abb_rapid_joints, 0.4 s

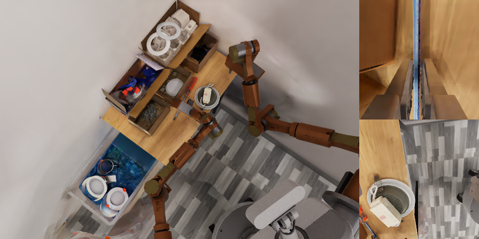R joints 9 98 115 -89 147 -132 -121, 564 -305 153, -1 -1 -100, -97 -25 1, 84. L joints -30 96 -6 -53 -39 84 -17, 627 -34 13, 53 7 -85, -74 -44 -50, 4. Camera 317 171 1295, 20 -13 -97, -56 -83 -1
T_ROB_R: MoveAbsJ [8.5,97.8,114.8,-89.1,146.5,-131.6,-120.8], vmax, fine, tool0;
T_ROB_R: g_MoveTo 84.0;
T_ROB_L: MoveAbsJ [-29.6,96.2,-6.3,-52.7,-38.5,83.5,-16.7], vmax, fine, tool0;
T_ROB_L: g_MoveTo 4.3;

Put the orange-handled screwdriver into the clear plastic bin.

T_ROB_L: MoveAbsJ [-31.8,95.6,-8.1,-56.3,-40.1,88.0,-16.8], vmax, fine, tool0;
T_ROB_L: g_MoveTo 0.0;
